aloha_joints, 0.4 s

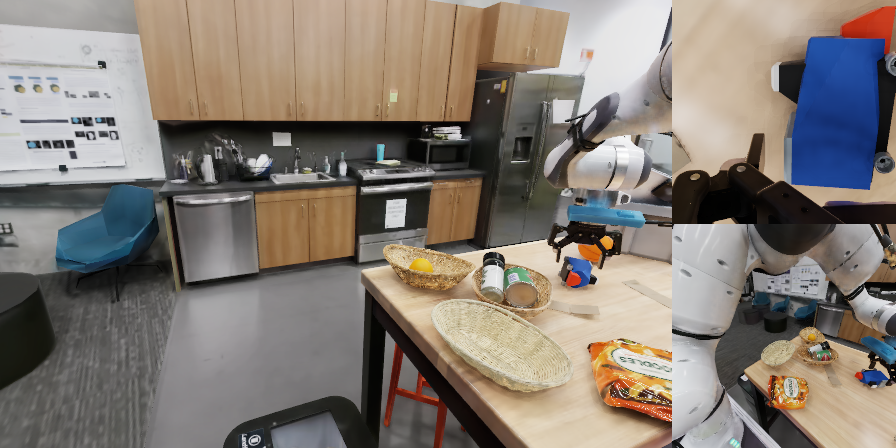R joints -23 28 -22 -102 13 127 4, 478 -437 40, -3 1 -100, 82 58 -1, 89. Camera 78 488 415, 84 -43 -32, -46 -89 0
[-0.395, 0.492, -0.387, -1.780, 0.223, 2.223, 0.076, 1.00]

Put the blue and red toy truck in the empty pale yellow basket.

[-0.401, 0.488, -0.376, -1.815, 0.240, 2.279, 0.046, 0.96]
